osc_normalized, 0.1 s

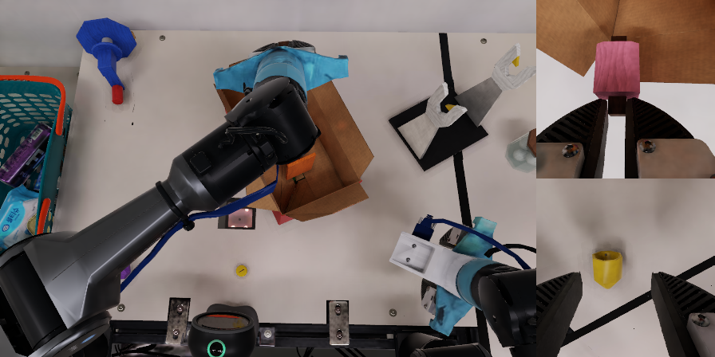R 146 -299 84, 20 -10 -97, 89 -39 22, 58. L 435 -46 230, 76 -4 -65, -4 99 -10, 14. Camera 110 -32 700, 27 1 -96, 1 -100 -1

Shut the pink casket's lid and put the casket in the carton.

[0.000, 0.000, 0.000, 0.000, 0.000, 0.000, -0.24, 0.000, 0.000, 0.000, 0.000, 0.000, 0.000, 1.00]
